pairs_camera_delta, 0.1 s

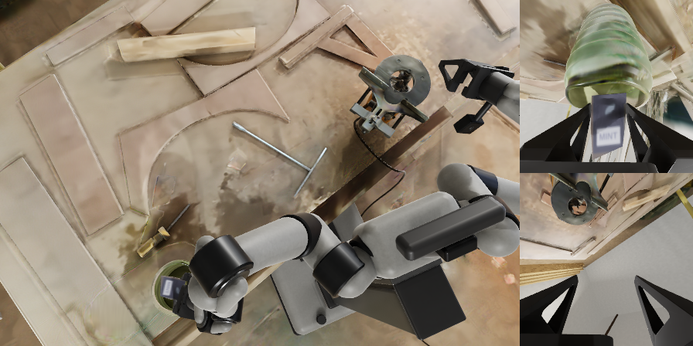R 425 -224 956, -36 -56 75, -89 -2 -45, 89. L -204 304 1158, -57 2 82, -28 94 -21, 54. Camera 1410, 2 -21 -98

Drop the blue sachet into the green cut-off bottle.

R: grip=-1 | L: grip=+12
